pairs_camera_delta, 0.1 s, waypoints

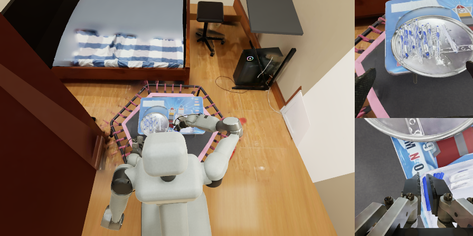R -26 98 1629, -43 28 86, 36 -82 45, 12. L -276 147 1503, 6 -45 89, 100 7 -3, 100. Camera 1535, 0 -47 -88

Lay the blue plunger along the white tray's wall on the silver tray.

R: position x=+20 y=-1 z=+4 rotation rx=-0.1 ry=-2.9 rz=-6.6 grip=-1
